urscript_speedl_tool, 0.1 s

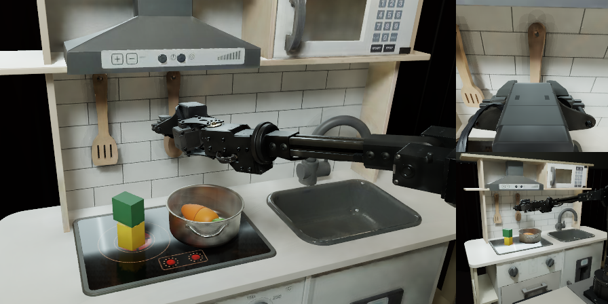R -67 226 656, -38 18 91, 92 -1 39, 36. Camera 449, 2 39 92, 100 -4 0

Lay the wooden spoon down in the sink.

speedl(in_tool([0.001, 0.001, 0.012, 0.00, 0.00, 0.00]), a=5)
rq_move(74)
